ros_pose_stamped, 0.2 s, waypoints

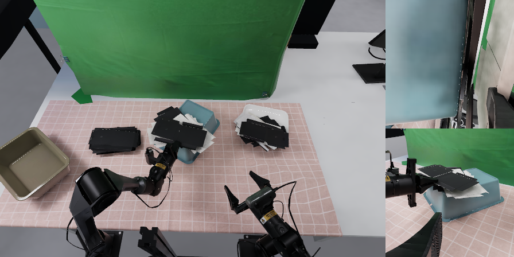R 174 -195 220, 85 50 -16, 51 -86 0, 100. L 369 39 128, 92 -36 -17, 17 -4 99, 0. Camera -101 -39 941, 56 1 -83, 2 -100 0
right_pose: {position: {x: 0.1736, y: -0.1949, z: 0.2202}, orientation: {x: -0.734, y: -0.203, z: -0.626, w: 0.171}}
right_gripper: {position: 0.0998}
left_pose: {position: {x: 0.3694, y: 0.0391, z: 0.1281}, orientation: {x: 0.625, y: 0.439, z: 0.357, w: 0.537}}
left_gripper: {position: 0.0003}

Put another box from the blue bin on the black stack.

right_pose: {position: {x: 0.1738, y: -0.1949, z: 0.2205}, orientation: {x: -0.734, y: -0.202, z: -0.626, w: 0.171}}
left_pose: {position: {x: 0.3565, y: 0.0423, z: 0.1609}, orientation: {x: 0.616, y: 0.425, z: 0.372, w: 0.550}}
left_gripper: {position: 0.0000}
